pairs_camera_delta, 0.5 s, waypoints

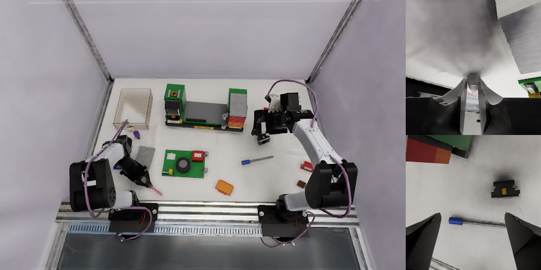R 259 -18 952, -32 0 95, 94 -9 32, 89. L -245 211 968, 21 60 77, 59 -70 39, 15. Camera 956, -1 -50 -87

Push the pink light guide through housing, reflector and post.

R: position x=+0 y=+0 z=+0 rotation rx=+0.1 ry=+0.0 rz=+0.0 | L: position x=-1 y=-53 z=-4 rotation rx=+7.4 ry=-1.1 rz=-4.9 grip=-15
